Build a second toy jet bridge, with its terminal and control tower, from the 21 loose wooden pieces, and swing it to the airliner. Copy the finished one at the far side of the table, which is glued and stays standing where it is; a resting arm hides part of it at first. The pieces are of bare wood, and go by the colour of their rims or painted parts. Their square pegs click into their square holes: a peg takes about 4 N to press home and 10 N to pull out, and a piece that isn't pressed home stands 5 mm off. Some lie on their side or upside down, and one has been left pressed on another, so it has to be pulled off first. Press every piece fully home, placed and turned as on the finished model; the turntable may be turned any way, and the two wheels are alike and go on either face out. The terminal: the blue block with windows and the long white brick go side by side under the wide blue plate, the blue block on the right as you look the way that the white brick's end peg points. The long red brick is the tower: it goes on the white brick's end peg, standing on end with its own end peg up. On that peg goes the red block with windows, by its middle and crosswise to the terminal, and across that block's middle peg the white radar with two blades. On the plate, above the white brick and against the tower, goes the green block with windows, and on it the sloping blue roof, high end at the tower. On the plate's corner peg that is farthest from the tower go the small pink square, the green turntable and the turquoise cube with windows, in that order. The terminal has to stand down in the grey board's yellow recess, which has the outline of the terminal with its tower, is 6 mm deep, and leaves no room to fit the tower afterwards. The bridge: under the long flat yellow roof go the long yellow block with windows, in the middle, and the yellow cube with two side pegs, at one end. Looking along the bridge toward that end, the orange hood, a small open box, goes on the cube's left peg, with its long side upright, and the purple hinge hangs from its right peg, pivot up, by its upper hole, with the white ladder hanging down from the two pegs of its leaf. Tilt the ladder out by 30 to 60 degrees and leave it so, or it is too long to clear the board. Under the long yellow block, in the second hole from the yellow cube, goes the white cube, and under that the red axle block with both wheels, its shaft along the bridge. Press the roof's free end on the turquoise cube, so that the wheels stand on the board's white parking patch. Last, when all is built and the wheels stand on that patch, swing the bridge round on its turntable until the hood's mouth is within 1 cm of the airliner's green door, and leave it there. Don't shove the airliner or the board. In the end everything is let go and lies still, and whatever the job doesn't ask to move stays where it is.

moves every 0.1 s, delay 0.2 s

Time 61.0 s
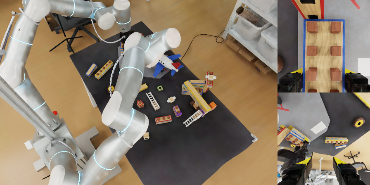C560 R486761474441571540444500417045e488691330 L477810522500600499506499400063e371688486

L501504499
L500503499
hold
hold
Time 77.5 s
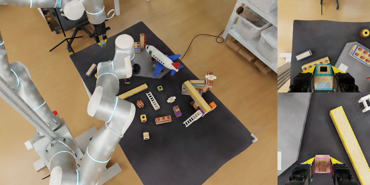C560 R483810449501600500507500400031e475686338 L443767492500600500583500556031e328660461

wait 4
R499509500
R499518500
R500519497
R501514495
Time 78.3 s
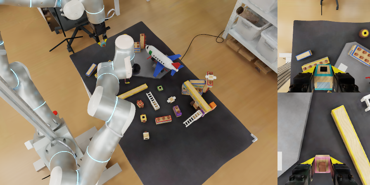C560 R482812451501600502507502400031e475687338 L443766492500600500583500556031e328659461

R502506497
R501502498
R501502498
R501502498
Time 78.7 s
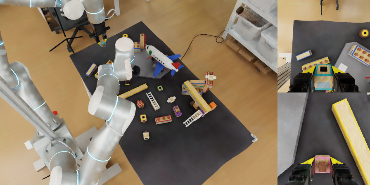C560 R483815450501600501507501400031e475688340 L443766492500600500583500556031e328659461

R501502498
R501501499
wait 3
R500500500500500500516
R500500500500500500516
R500500500500500500514
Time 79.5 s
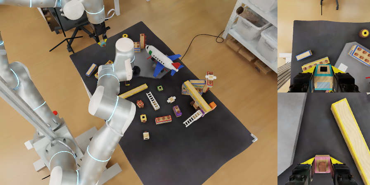C560 R483815449501600501507501400032e476688340 L443766492500600500583500556031e328659461

hold
hold
hold
hold
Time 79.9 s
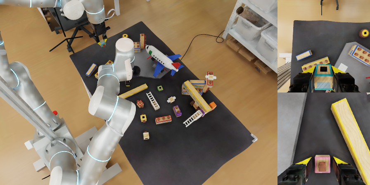C560 R483815449501600501507501400045e476688339 L443766492500600500583500556031e328659461

R500489500
R500478500
R498468503
R497464505
R497476504
R497488504
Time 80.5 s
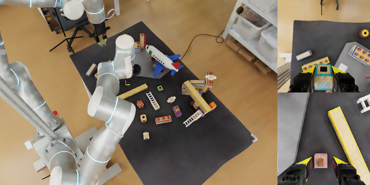C560 R483807448501600499506499400045e475686337 L443766492500600500583500556031e328659461

R497497501
R497499500
R498499500
hold
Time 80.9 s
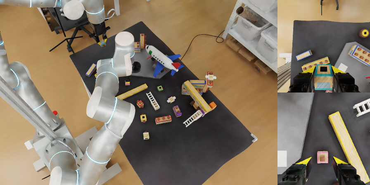C560 R483805449501600500506500400045e475684335 L443766492500600500583500556031e328660461

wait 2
R496490504505497506500 L505505494492499497490
R492479509510494511500 L509510488484497494490
R492467513517493517500 L511518486476494493490
R490461515520492521500 L511523483470493493490
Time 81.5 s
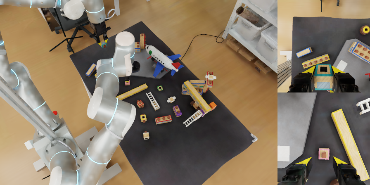C560 R480801451494600507512507401045e479685331 L446767489505599489582502557031e329661464

R491459514521492521500 L511526484468493493490
R491457516523493521500 L511528484468494494490
R489456516524493521500 L511529482468494495490
R490457516524493520500 L511530481468494496490
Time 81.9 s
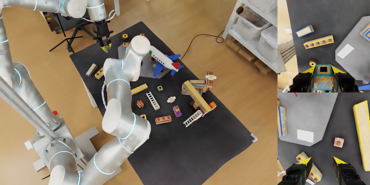C560 R475785458464588532519541411045e493690319 L453772481520584450580516558031e332666473

R489460517523494519500 L508526484474496498490
R488462518523495518500 L505523488480497499490
R484486518513498511500 L504514494490499500490
R482508518504500505500 L500509498497500501490
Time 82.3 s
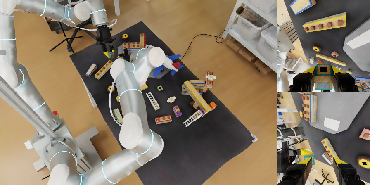C560 R470769464441562552515572432045e505700312 L457779474528559424578532554031e339673482

R484512511 L501502500
R493507504
R501500502 L501501502
R502500502 L501501502
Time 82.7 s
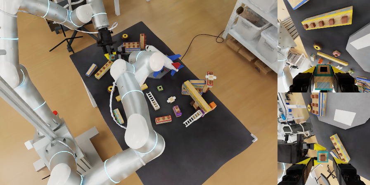C560 R464771468438557554512575434045e507706314 L457781473527557423578534553031e341675484

hold
hold
hold
R492508507
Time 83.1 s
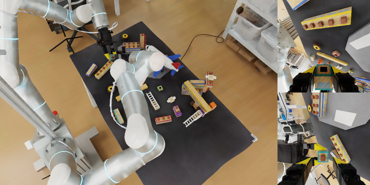C560 R465771469438557554512575435045e507707316 L457781474527557423578534553031e341675484

R483517515500501500500
R478522515
R479522513
R488513509
R494507505
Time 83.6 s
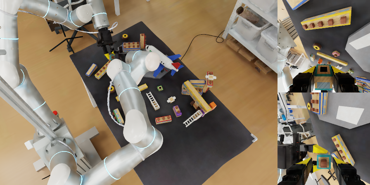C560 R459776474439557555511575435045e506708320 L457781474527557423578534553031e341675484

R499502501499500500460
R501501500499500500460
R501501500500500500468
R501500500500500500469
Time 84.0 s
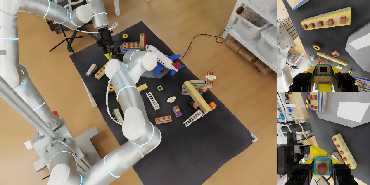C560 R457778475439557554512575435032e505709323 L457781474528557423578534553031e341675484

R501500500500500500469
R500500500500500500469
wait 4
L500500499500500500516
L500500499500500500516
L500500499500500500513
hold
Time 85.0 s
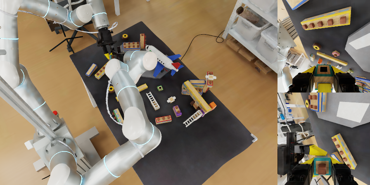C560 R457778475439557554512575435031e505709323 L457781473527557423578534553044e341675484

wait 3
L498493508
L495488516
L494484524
L493485527
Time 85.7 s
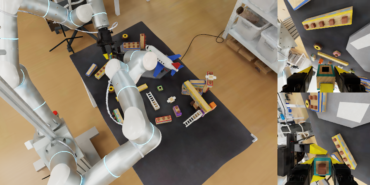C560 R457778475439557554512575435031e505709323 L456779475526557422578534552045e340675484

L493485526
L493486526
L496491518
L498497511
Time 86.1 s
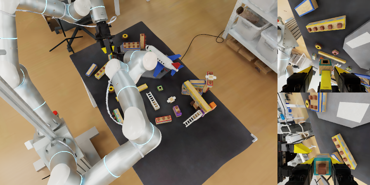C560 R457778475439557554512575435031e505709323 L454774482527557422578534552045e338675484

L498500503
L499501501
L499501502
hold
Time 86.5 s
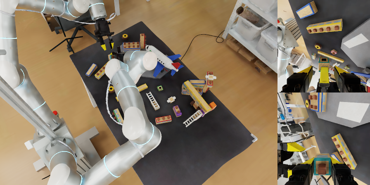C560 R457778475439557554512575435031e505709323 L454772485528557423578534553045e337675484

hold
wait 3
R510500485
R520500471
R517507456497497490490
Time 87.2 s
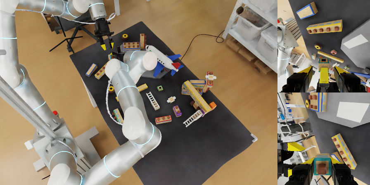C560 R457778474438557554512575435031e505708321 L453772485528557423578534553045e337675485

R506515448495493480490
R490520443493487472490
R484523442491484470490
R484525442489482471490
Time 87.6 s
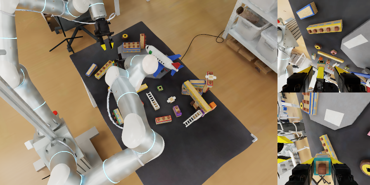C560 R461783456449573546535566434031e503698312 L453772485528557423578534553045e337675485

R485525443488482471490
R486524444487482473490
R485523443486480474490
R486523446485480476490
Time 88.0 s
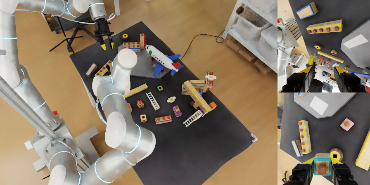C560 R456792437471592525568539438031e492683309 L453772485528557423578534553045e337675485

R486523448484480478490
R490528470490488487490
R494533490497496496490
R501525495
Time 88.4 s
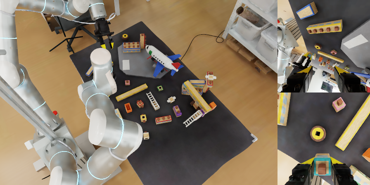C560 R450802417499600502590501457031e481674311 L453772485528557423578534553045e337675485

R503513494
R502502500
hold
hold
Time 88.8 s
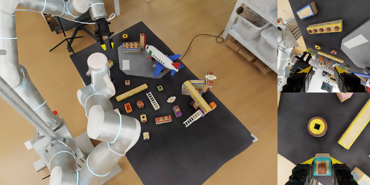C560 R450808415499600500590501457031e480675315 L453772485528557423578534553045e337675485

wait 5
R501509499
R502518498
R502519495
R501513495
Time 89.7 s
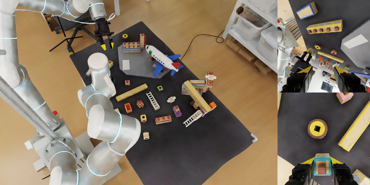C560 R451810417499600502590501457031e480675316 L453772485528557423578534553045e337675485

R500505498
R499502499
hold
hold
